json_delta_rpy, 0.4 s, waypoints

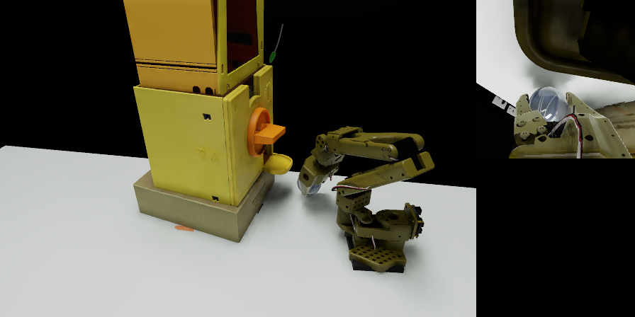R 80 -129 38, 19 -32 -93, 72 69 -9, 45. Camera 141 453 446, 13 -86 -50, -99 -12 -5

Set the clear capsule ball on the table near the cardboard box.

{"arm": {"position": {"x": -1.0, "y": 7.9, "z": -12.0}, "rotation": {"roll": 2.4, "pitch": 1.7, "yaw": 1.3}, "grip": 0.26}}
